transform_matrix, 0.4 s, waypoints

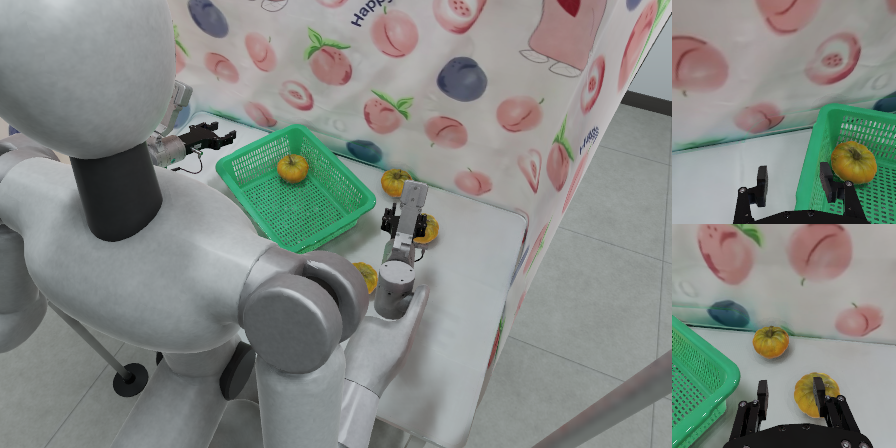R 420 -226 167, 92 20 -34, 21 -98 0, 44. L 462 250 178, 92 -17 -36, -17 -99 3, 51. Camera -207 -351 960, 54 25 -80, 41 -91 0
right matrix: 0.332 0.214 0.919 0.420 0.068 -0.977 0.202 -0.226 0.941 -0.004 -0.339 0.167; gripper: 0.044
left matrix: 0.357 -0.167 0.919 0.462 -0.035 -0.986 -0.165 0.250 0.933 0.027 -0.358 0.178; gripper: 0.051

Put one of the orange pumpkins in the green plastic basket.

right matrix: 0.485 0.472 0.736 0.275 0.257 -0.882 0.396 -0.202 0.836 -0.003 -0.549 0.107; gripper: 0.042
left matrix: 0.519 -0.140 0.843 0.469 -0.071 -0.990 -0.121 0.354 0.852 0.003 -0.524 0.187
